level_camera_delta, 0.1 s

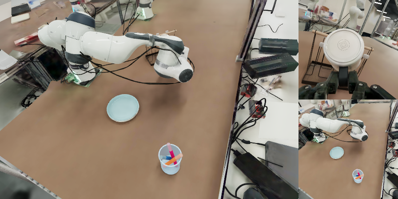R 64 581 908, -12 24 96, 91 -36 21, 17. Camera 738, -8 75 66, 99 11 0

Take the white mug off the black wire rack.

R498475471494506529483
